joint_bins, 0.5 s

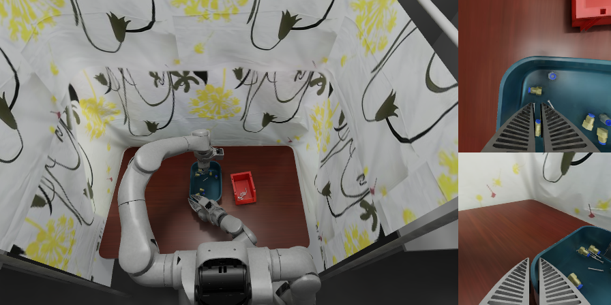R joints -93 -11 -37 -135 -19 -45 18, 402 145 62, 63 62 -46, 73 -68 9, 12. L joints -33 14 125 -78 -59 50 -40, 568 74 50, 8 0 -100, -99 -9 -8, 10. Camera -135 -3 1289, 55 -4 -83, -5 -100 1

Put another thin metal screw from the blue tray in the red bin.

128 128 128 128 128 128 128 18 130 128 129 129 129 127 129 21
